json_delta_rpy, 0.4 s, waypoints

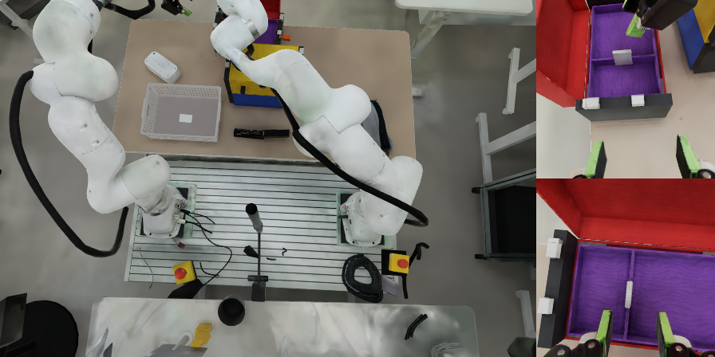R 655 111 165, 47 1 -89, -1 -100 -2, 39. L 673 294 199, -6 -66 -74, -100 8 0, 61. Camera -173 -29 1164, 22 1 -98, 4 -100 0

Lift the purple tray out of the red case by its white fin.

{"right": {"position": {"x": 7.9, "y": 10.7, "z": -15.5}, "rotation": {"roll": -1.0, "pitch": 0.4, "yaw": -3.5}, "grip": 0.47}, "left": {"position": {"x": 1.1, "y": -2.7, "z": 2.0}, "rotation": {"roll": -0.2, "pitch": -0.4, "yaw": 0.0}}}
